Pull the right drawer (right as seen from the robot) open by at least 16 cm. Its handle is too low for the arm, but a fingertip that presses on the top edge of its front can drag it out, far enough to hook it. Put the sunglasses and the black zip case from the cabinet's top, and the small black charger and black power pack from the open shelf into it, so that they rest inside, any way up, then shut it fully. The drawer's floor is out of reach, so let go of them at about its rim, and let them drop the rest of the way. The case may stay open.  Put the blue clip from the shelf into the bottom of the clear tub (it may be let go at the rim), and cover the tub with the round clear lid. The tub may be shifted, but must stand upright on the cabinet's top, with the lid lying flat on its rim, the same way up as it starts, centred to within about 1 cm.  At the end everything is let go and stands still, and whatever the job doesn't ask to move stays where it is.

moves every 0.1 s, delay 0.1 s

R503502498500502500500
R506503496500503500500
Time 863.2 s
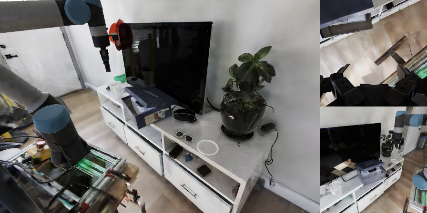C531 R428563446499600500532500405085

R508505494500504500500
R508505494500504500500
R519512486500510501500
R530517479500515501500
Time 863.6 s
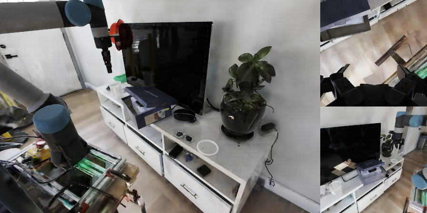C531 R431564445499600500527500404085

R545526469501523501500
R552530464501527501500
R558534460501530502500
R558535460501530502500
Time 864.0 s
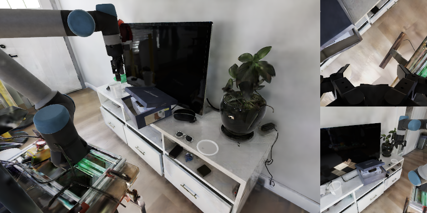C531 R448573434499600502499502400085

R558535460501530502500
R558535459501530502500
R558535459501530503500
R558535460501530502500
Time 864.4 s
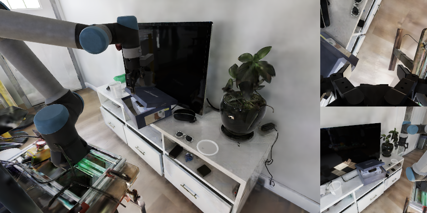C531 R470585420498600504462503407085

R558535460501530502500
R559534460501530502500
R559533460501530502500
R559533460501531502500
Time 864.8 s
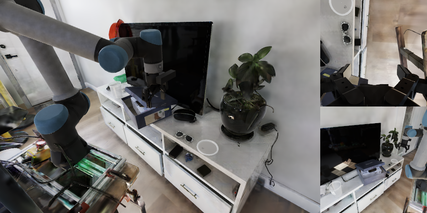C531 R492597406498600506431503428085

R558533460501531502500
R558534460501530502500
R559535460501530501500
R558536460501530501500
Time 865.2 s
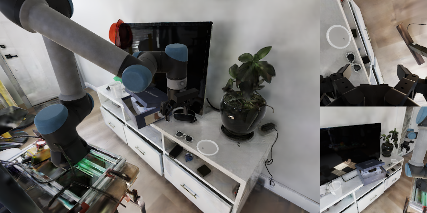C531 R511607393498600507410502455085

R554543463502531501500
R549550466503531501500
R540562473505531500500
R533568478506530499500
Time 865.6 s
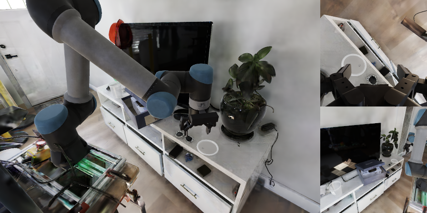C531 R532622380501600509400502492085

R523575485508527498500
R517577488508526498500
R512578491508525498500
R511578492508525498500
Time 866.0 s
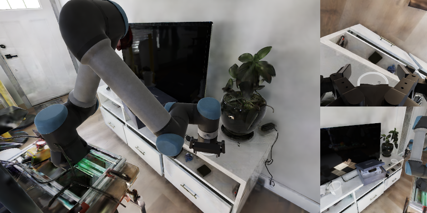C531 R543650373509598517405503532085

R511579493508524497500
R511580493508524497500
R512579495508521497500
R514579496508518497500
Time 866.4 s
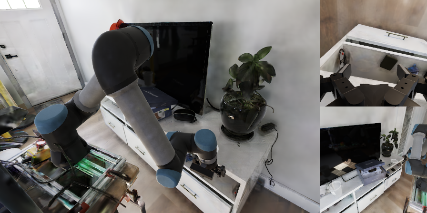C531 R548679371519596522419503559085

R516579500507513496500
R517578502507510496500
R517573504506505496500
R516567505506503496500
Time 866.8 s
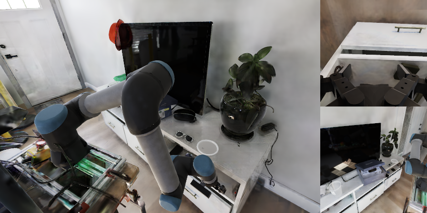C531 R555706371528592527430501571085

R511551505504501497500
R507537504503501498500
R502518502
R500509501
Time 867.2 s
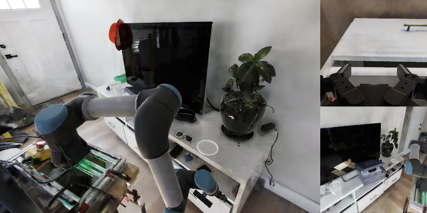C531 R560723372533589531431500572085

R498502501
R498502501
R497502501
R497502501
R498501501
hold
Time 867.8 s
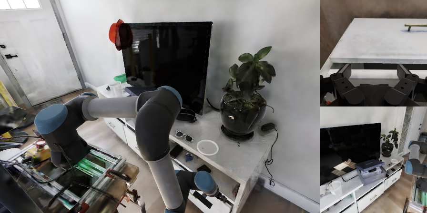C531 R560724373533589531431500573085

hold
R500502502501500500494
R502504503501500499494
R504506505501500499485
R506506506501500499491
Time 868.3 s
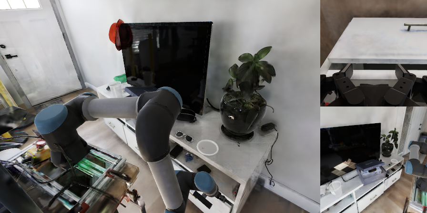C531 R560725373533589532431500573079

R505506505501500499490
R503506504
R501505502
R501505501
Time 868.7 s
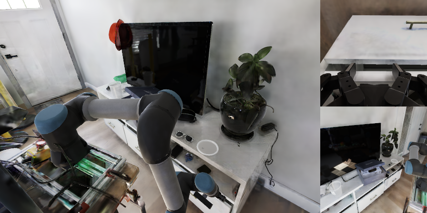C531 R561728375534588532431500573068

R501504501
R501505501
R499503500
R498503499
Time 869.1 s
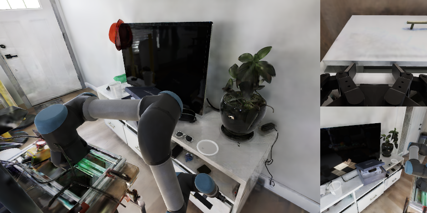C531 R562729375534588533431500573068

R496502498
R495502497
R492503494499500502500
R491502492498500502500
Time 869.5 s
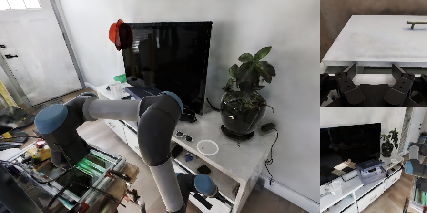C531 R561729375535588533431500573068

R487502489498500503500
R485501487497500503500
R484501485497500504500
R485501484497500504500
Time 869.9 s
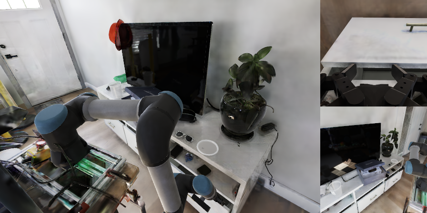C531 R557730371532590530431500572068

R486500485497500503500
R487499485497500503500
R492498490
R498497493
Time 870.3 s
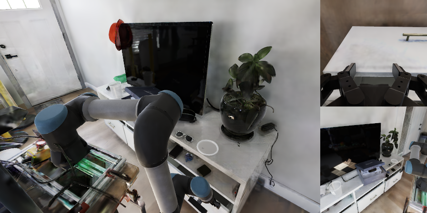C531 R551731367528592528431499572068

R502496497
R503496497
R503496497
R502497498
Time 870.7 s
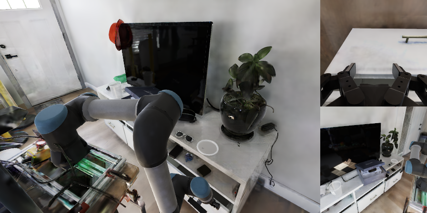C531 R551730366527592527431499572068

R501498499
hold
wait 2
R502493501
R503486502
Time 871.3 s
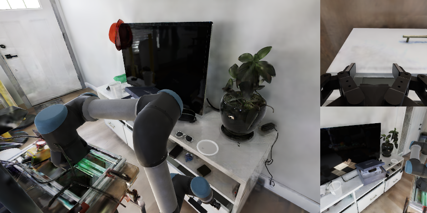C531 R551730366528592527431500572068

R509487509
R514494515499500501500
R520500521
R520502522498500502500
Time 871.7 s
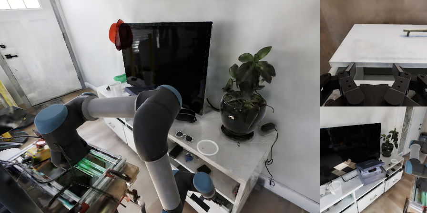C531 R555726368528592526431500573068

R515507518
R508512513499500502500
R501517507
R498519506499500502500
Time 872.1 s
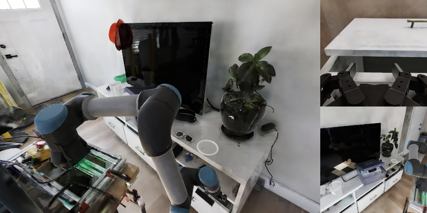C531 R561727373527593524431501573068

R496519503
R495517502499500503500
R492512499499500503500
R490509497498500503500
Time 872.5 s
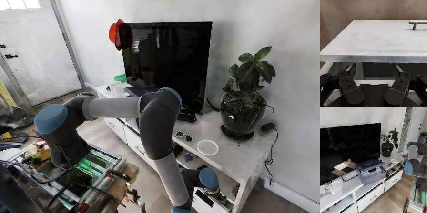C531 R561732373525594523431500573068

R482506491496499505500
R476506484494499508500
R469505476492500511500
R468505473491500511500
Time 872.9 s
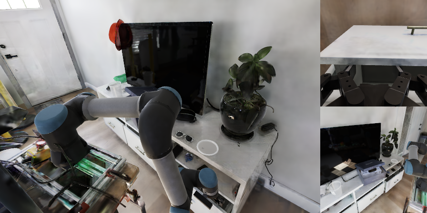C531 R556733370520596519431500572068

R466504472490500511500
R466503472490500511500
R466503472490500512500
R467503471490500512500
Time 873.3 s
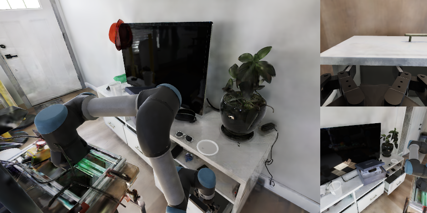C531 R545734360507600507431500572068

R468503472490500511500
R468502472490500510500
R475501478493500508500
R481501484495500506500
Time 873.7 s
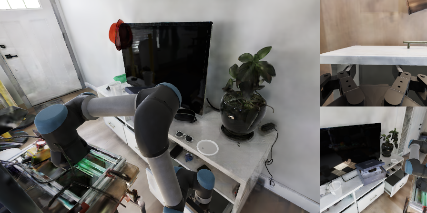C531 R533734348493599492431500572068

R491501493498500503500
R496501498
hold
hold
